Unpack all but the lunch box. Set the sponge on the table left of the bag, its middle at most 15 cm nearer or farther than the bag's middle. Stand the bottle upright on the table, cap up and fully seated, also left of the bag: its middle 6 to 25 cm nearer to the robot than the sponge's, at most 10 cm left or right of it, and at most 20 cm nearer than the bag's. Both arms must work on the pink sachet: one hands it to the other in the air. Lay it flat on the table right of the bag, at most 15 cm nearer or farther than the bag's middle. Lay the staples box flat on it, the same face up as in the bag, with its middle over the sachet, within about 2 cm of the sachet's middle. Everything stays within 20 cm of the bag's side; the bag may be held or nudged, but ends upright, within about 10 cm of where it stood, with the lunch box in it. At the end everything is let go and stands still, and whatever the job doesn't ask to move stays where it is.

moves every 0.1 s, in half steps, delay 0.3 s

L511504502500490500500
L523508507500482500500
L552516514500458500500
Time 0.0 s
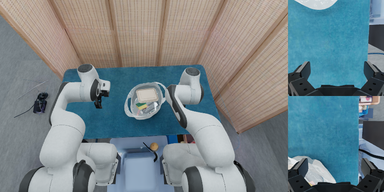C560 R565734364501600496501496400085e564645249 L438730365501600498502498400085e440645249

L576526523500440500500
L594534530500424500500
L600542533499418501500
L600544536499412501500
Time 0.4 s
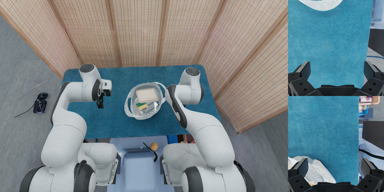C560 R565734364501600496501496400085e564645249 L441730366501600498513498401085e440644249

L598542537497412500500
L597540539499410499500
L597538541499410499500
L597538541499410499500
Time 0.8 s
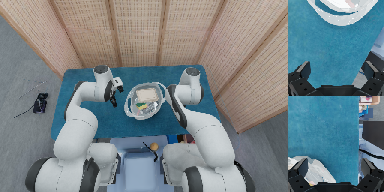C560 R565734364501600496501496400085e564645249 L457735369501600499550499414085e444643254

L600538541499410499500
L603538541499410499500
L603538541499410499500
L600540541498410496500
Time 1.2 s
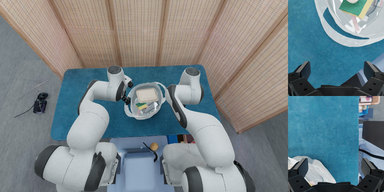C560 R565734364501600496501496400085e564645249 L471740374500600500582500443085e449641261

L600544541498410496500
L594556542498410496500
L592568542498410496500
L579580541497418497500
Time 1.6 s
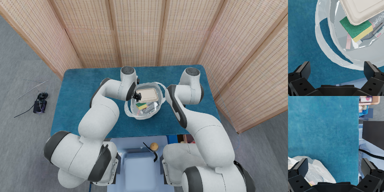C560 R565734364501600496501496400085e564645249 L486745378499600501599501484085e453639271

L570590541497422497500
L553580534496440496500
L541566529496454496500
L525542523496472496500
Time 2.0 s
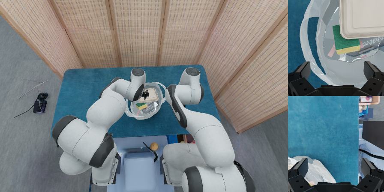C560 R565734364501600496501496400085e564645249 L499753382499600502596501527085e454638283

L515522519498484496500
L508510515500492497500
L503504511
L502504507
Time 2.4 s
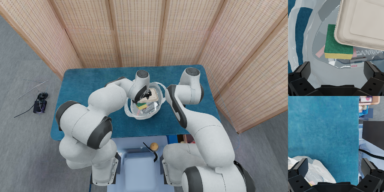C560 R565734364501600496501496400085e564645249 L504762384499600500589501546085e451639296

L502504507
L500504506
L502504504
L500504503
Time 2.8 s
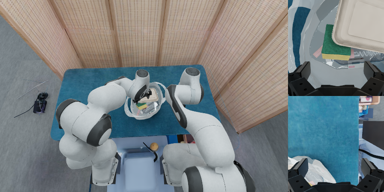C560 R565734364501600496501496400085e564645249 L505763385500600500587500549085e451639299

hold
hold
hold
hold
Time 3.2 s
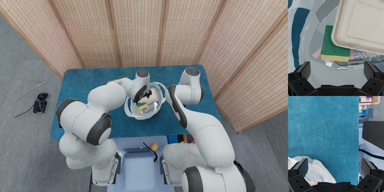C560 R565734364501600496501496400085e564645249 L505763386500600500587500549085e450639300

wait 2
L499514499501504501500
L498528496501508501500
L498564493500512500500
L498596487499516499500
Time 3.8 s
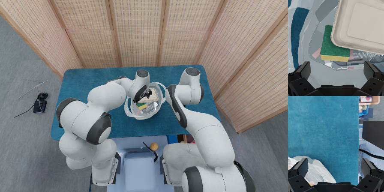C560 R565734364501600496501496400085e564645249 L505763386500600500587500549085e450640301

L499610486496512499500
L499610486494506497500
L501594490496502496500
L504578493
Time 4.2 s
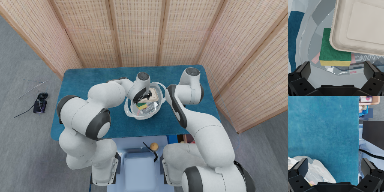C560 R565734364501600496501496400085e564645249 L504770386499600502590500543085e449641306

L503552494
L501534496
L500518497
L497508500
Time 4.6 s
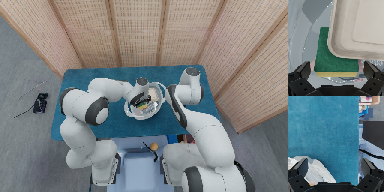C560 R565734364501600496501496400085e564645249 L504783385500600500591500542085e445645318

L497504500
L497504500
L496504502500500503460
L494504500500500503460
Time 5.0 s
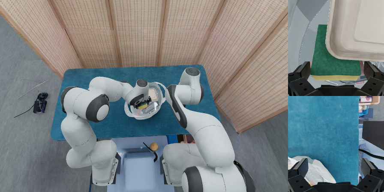C560 R565734364501600496501496400085e564645249 L505786385501600500591499542085e445647321

L497502500500500503460
L497500500501500501460
L500500500500500500460
L499500499500500500460
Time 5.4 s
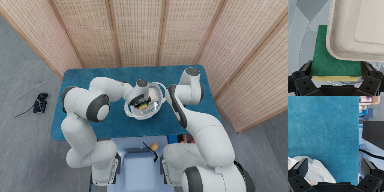C560 R565734364501600496501496400085e564645249 L505787385500600500591500542068e445647321

L499498499500500500460
L499498499500500500460
hold
hold
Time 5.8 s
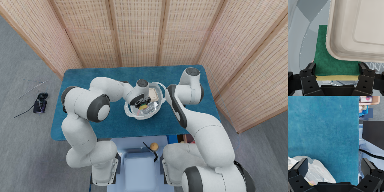C560 R565734364501600496501496400085e564645249 L505787385500600500591500542057e445647321

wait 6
L500486494
L501472490
L503456476
L499444462
L493436451
L486432447500504506490
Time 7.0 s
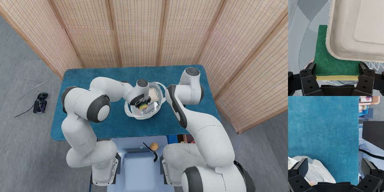C560 R565734364501600496501496400085e564645249 L506785385501600500590499543057e446646320

L478418453500504508490
L472406459500504508490
L457378473502504507490
L445354483502504507490
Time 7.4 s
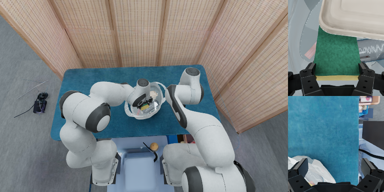C560 R565734364501600496501496400085e564645249 L508777380503600499590497543057e449642309

L418374504514524502490
L402400522525544499490
L380444535532560494490
L362482540534566493490
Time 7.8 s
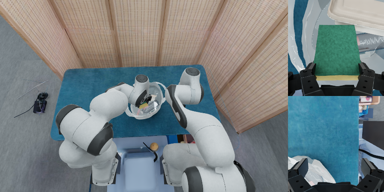C560 R565734364501600496501496400085e564645249 L504762377502600500590498543057e453639289

L357506549536570490490
L357516552538572488490
L368518551536570490490
L381516549535568491490
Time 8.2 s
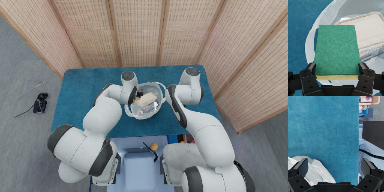C560 R565734364501600496501496400085e564645249 L487751385507599515598490517057e453639274

L399522547534564493490
L413528546531562493490
L426540547529558494490
L430550548529558494490
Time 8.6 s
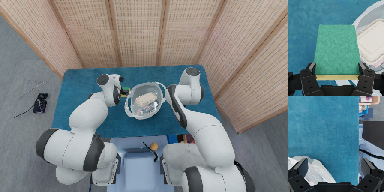C560 R565734364501600496501496400085e564645249 L466751394521593529597484482057e445638275

L436562553529556494490
L439572559529556494490
L448600558529558494490
L454622561529560494490
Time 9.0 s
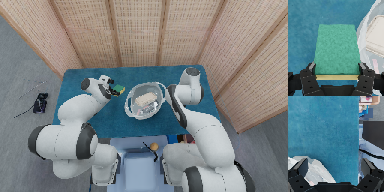C560 R565734364501600496501496400085e564645249 L452755398534587537588485454057e438637282

L464650559531560493490
L471670557531560493490
L476662551525550493490
L480648546521542495490
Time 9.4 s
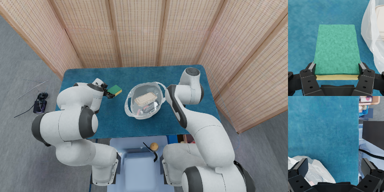C560 R565734364501600496501496400085e564645249 L444766403547579539572491431057e436639298

L488620540515528495490
L496596534511518497490
L504566528507510495490
L508542524507506495490
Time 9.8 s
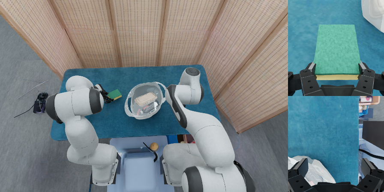C560 R565734364501600496501496400085e564645249 L439787406557574535554497416057e436647321

L510524519505506494490
L509514516505504494490
L508510515505504494490
L508510512505504494490
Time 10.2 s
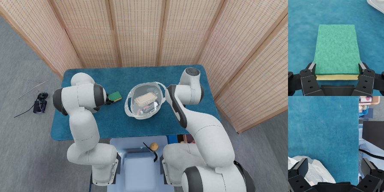C560 R565734364501600496501496400085e564645249 L438797408558574534551499414057e436653331

L508510512505504494528
L508510512505504494528
L505510510504502496528
L503510505503502497521
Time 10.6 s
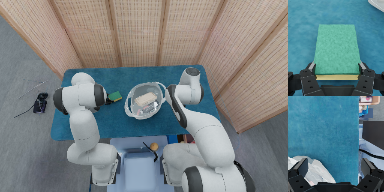C560 R565734364501600496501496400085e564645249 L439797409559574534550499414057e436654332

L502506504501500499513
hold
hold
L501496499
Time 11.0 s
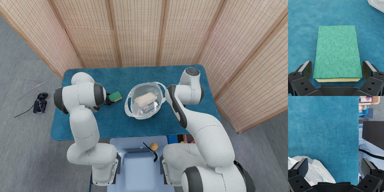C560 R565734364501600496501496400085e564645249 L439798410561572534549500413083e435655334

L500496497
L500496497
L500496497
L500496497
L500496497
L500496497
L500496497
L500496497
L500496497
L500496497
L500496497
L500496497
L501498496
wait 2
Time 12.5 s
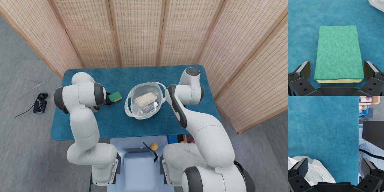C560 R565734364501600496501496400085e564645249 L439798411561571535549500413085e435655334

hold
hold
hold
hold
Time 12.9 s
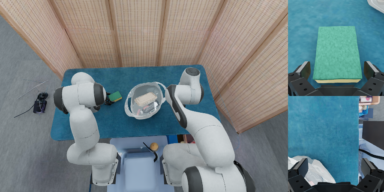C560 R565734364501600496501496400085e564645249 L440798410561571535550500413085e435655334

L497482500
L499464499
L497414495
L495370488
L510334474
L525314460
L565332437491500513461
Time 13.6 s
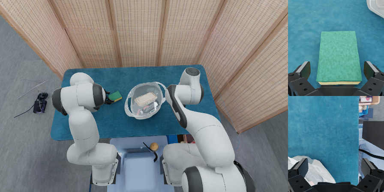C560 R565734364501600496501496400085e564645249 L439793411561571536550501413085e435652329

L596356417484498524461
L630400399479496532464
L651434391478494537473
L657460388478494539482
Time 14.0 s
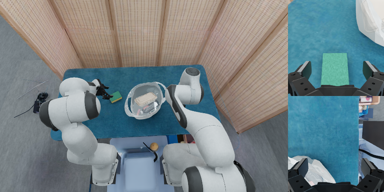C560 R565734364501600496501496400085e564645249 L443769408560573534550500413077e435642309

L651476391478492539491
L645480399480492541500
L639482405481490539500
L631512414482490538500
